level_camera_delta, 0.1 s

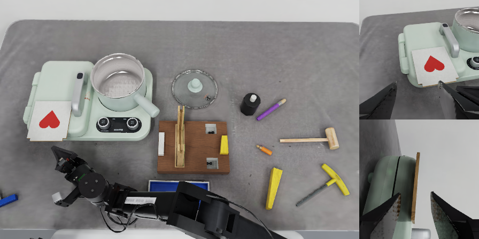R -312 753 266, -74 5 67, -8 -100 -1, 33. L -423 608 221, 15 50 85, 99 -1 -17, 44. Camera 849, 2 90 44, 100 -3 0

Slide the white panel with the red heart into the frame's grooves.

R488502504499499504501 L500500500500500500501
